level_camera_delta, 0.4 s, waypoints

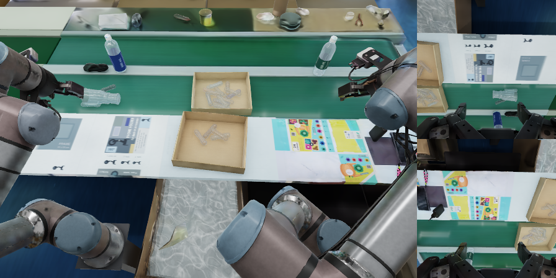R 434 580 518, 2 89 46, -100 0 3, 87. L -457 589 548, 0 89 45, -100 -1 3, 87. Camera 1011, -2 84 54, 100 2 0

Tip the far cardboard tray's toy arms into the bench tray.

L530500560
